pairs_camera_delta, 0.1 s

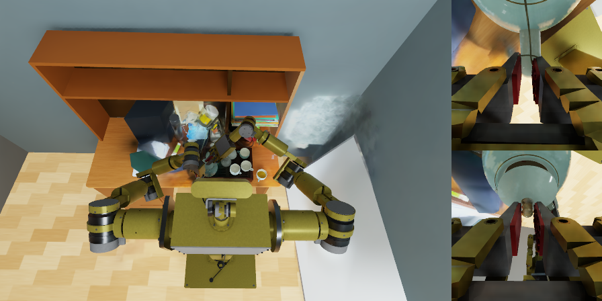R -97 62 1277, -60 56 57, 36 83 -43, 13. L -155 147 1296, -2 46 89, 78 56 -28, 10. Camera 1349, 2 -47 -88

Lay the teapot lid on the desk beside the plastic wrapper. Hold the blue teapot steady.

R: position x=+1 y=-12 z=-18 rotation rx=+0.1 ry=+0.0 rz=+0.3 grip=-8 | L: position x=+0 y=+0 z=+0 grip=-10
